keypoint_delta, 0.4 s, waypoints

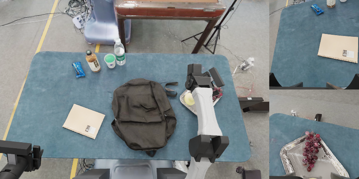R 382 744 300, 78 60 17, 23 -2 -97, 74. L -406 643 -9, -7 70 71, 97 20 -10, 50. Camera 878, 0 92 38, 100 0 0

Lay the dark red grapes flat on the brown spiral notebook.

R500501500501501494499500503 L492501482493492508499505493
